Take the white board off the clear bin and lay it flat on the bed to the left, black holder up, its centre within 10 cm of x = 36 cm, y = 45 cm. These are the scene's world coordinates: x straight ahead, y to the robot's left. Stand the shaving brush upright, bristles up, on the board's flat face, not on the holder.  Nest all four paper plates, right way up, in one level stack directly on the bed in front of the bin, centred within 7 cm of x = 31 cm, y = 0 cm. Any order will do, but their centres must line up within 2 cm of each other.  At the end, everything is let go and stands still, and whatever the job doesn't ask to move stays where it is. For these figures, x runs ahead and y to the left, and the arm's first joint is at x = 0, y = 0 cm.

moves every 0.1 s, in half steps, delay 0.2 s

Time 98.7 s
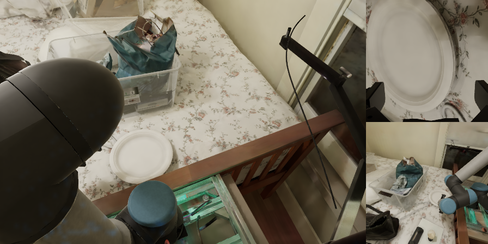C554 R418684349557579524428562468085

R495494502
R497496501
hold
hold
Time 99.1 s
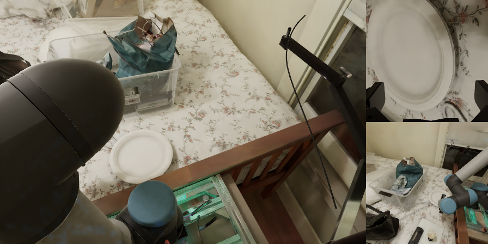C554 R417683349557579525428562469085

hold
hold
hold
hold
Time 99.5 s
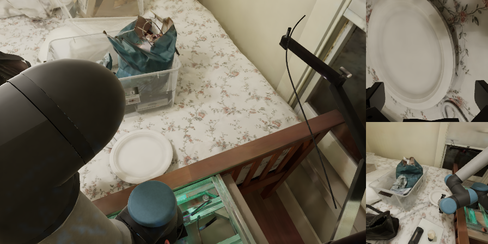C554 R417682349556579525428562469085

hold
hold
hold
hold
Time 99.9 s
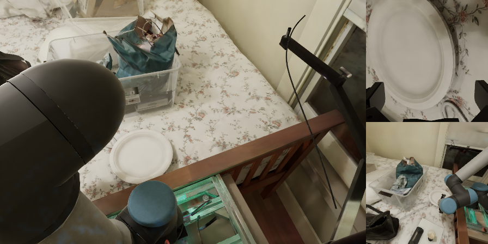C554 R417682349556579525428562469085

hold
hold
hold
hold
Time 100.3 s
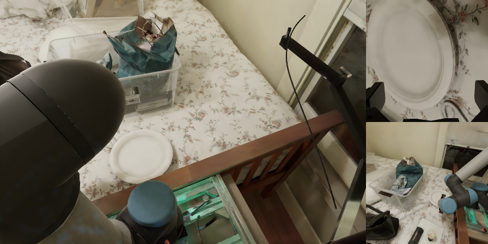C554 R417683349556579525428562469085

done
